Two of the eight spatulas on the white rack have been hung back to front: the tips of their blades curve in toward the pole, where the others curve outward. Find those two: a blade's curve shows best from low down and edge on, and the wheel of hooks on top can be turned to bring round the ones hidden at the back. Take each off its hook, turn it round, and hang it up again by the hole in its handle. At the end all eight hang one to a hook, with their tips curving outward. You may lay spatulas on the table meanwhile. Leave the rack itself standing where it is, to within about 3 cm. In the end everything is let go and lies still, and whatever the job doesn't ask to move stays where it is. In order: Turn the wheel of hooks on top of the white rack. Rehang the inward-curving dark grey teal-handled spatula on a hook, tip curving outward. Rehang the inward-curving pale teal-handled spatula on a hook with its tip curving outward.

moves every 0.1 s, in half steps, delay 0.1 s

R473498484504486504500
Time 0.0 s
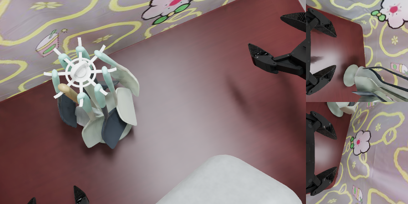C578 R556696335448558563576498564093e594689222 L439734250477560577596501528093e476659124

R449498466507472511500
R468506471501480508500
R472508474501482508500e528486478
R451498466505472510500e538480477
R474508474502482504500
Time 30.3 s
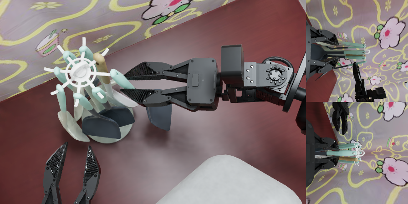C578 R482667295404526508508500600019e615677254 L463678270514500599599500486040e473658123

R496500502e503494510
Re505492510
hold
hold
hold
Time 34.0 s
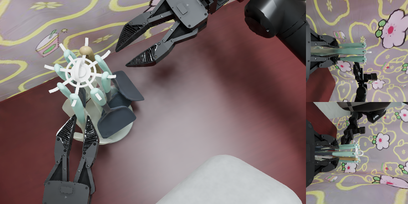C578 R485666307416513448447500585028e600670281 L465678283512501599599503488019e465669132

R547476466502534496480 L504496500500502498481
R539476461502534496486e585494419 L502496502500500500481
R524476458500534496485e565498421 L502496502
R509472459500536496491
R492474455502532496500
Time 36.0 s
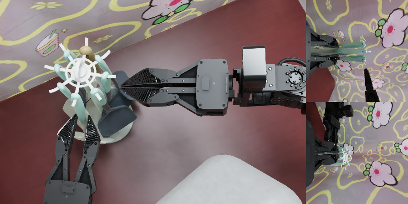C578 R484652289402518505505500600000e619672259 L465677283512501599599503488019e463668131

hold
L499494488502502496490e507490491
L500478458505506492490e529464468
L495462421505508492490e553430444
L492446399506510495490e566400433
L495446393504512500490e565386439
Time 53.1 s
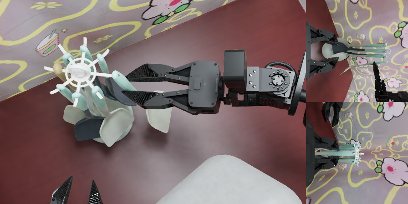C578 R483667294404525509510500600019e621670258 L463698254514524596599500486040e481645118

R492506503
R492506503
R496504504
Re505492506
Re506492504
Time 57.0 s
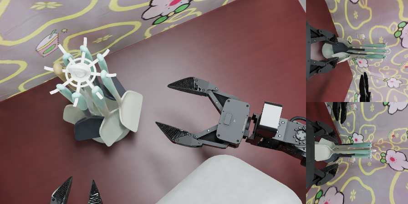C578 R500683289406517531531500595073e634658224 L463698254514524596599500486040e481645118

R506508499
R504504496
hold
hold
hold
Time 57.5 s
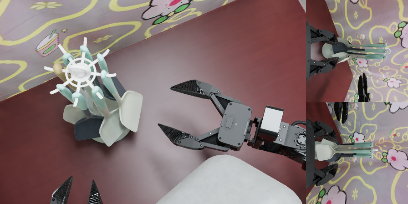C578 R501684289407518532533500594073e634657222 L463698254514524596599500486040e481645118

hold
hold
hold
hold
hold
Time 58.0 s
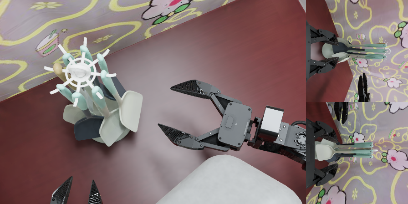C578 R501684289407517532533500595073e634657222 L463698254514524596599500486040e481645118

hold
hold
hold
hold
hold
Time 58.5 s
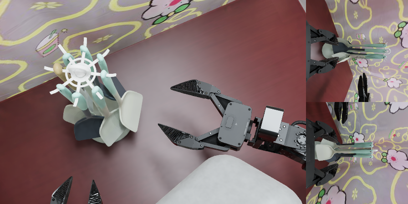C578 R501684289407517532533500595073e634657222 L463698254514524596599500486040e481645118

hold
hold
hold
hold
hold
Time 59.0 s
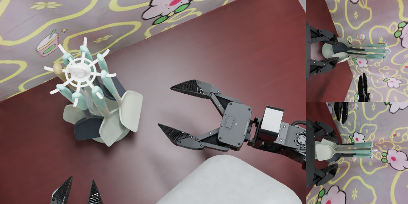C578 R501684289407517532533500595073e634657222 L463698254514524596599500486040e481645118

done
